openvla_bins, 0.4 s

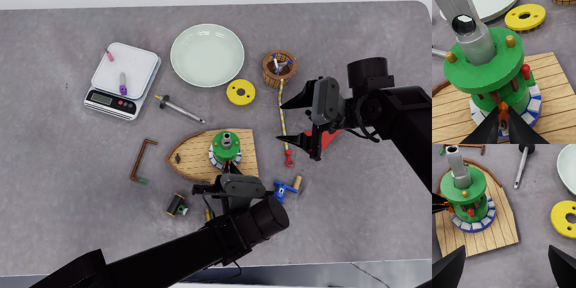R 145 -46 654, -75 7 66, 19 -93 32, 71. L 29 51 698, -9 -67 74, 97 12 23, 8. Camera 748, 0 -32 -95

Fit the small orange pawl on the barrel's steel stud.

128 128 128 128 128 128 202 132 129 130 129 67 149 0
